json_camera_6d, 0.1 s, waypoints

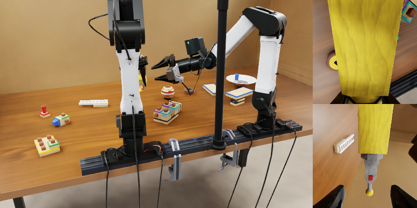R -2 -127 1137, -96 23 14, -27 -86 -43, 47. L -59 -76 1042, 28 88 38, 96 -24 -14, 30. Camera 517, -1 -92 -40
{"right": {"position": [-0.002, -0.127, 1.137], "rotation": [-0.022, 0.457, -0.889, -0.270, -0.859, -0.435], "gripper": 0.047}, "left": {"position": [-0.059, -0.076, 1.042], "rotation": [0.027, -0.407, 0.913, 0.960, -0.244, -0.137], "gripper": 0.030}}

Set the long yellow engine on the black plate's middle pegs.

{"right": {"position": [-0.024, -0.129, 1.139], "rotation": [-0.030, 0.449, -0.893, -0.253, -0.868, -0.427], "gripper": 0.047}, "left": {"position": [-0.059, -0.076, 1.042], "rotation": [0.034, -0.416, 0.909, 0.959, -0.241, -0.146], "gripper": 0.000}}
